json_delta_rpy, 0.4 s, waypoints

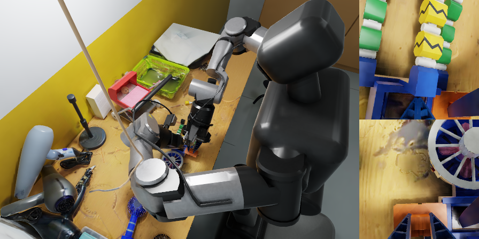R 273 49 44, -2 42 -91, 100 5 0, 18. L 321 57 36, -33 -45 -83, -87 -20 45, 0. Camera 118 469 866, 27 -53 -81, -89 -45 0

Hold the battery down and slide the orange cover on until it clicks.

{"right": {"position": {"x": 9.9, "y": 1.0, "z": 0.9}, "rotation": {"roll": 0.1, "pitch": -0.3, "yaw": -0.1}, "grip": 0.00}, "left": {"position": {"x": -3.0, "y": 1.7, "z": -3.0}, "rotation": {"roll": 0.3, "pitch": 0.4, "yaw": -0.3}}}
